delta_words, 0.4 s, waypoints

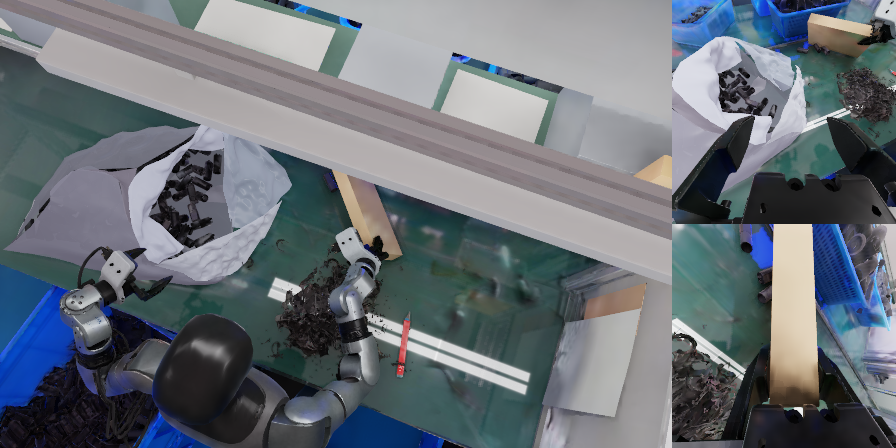R 77 1075 296, 21 67 71, 79 -55 28, 32. L -395 960 215, 56 57 60, 72 1 -69, 82. Camera 1181, -1 95 30, 100 1 0

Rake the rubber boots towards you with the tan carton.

R left 31 up 1 away 28 ccw 17 tipleft 1 close 32 L right 0
